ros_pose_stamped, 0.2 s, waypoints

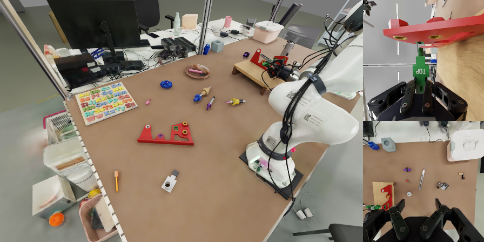R 557 -487 485, 0 -4 -100, -4 -100 4, 88. L 371 -17 178, 99 -11 0, 0 1 -100, 24. Camera 4 1086 669, 47 -45 -76, -62 -78 7
right_pose: {position: {x: 0.5566, y: -0.4870, z: 0.4846}, orientation: {x: 1.000, y: -0.022, z: -0.002, w: 0.019}}
right_gripper: {position: 0.0880}
left_pose: {position: {x: 0.3714, y: -0.0167, z: 0.1782}, orientation: {x: -0.470, y: 0.530, z: -0.525, w: 0.473}}
left_gripper: {position: 0.0245}

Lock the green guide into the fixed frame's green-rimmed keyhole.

left_pose: {position: {x: 0.3716, y: -0.0280, z: 0.1800}, orientation: {x: -0.472, y: 0.528, z: -0.524, w: 0.473}}
left_gripper: {position: 0.0002}
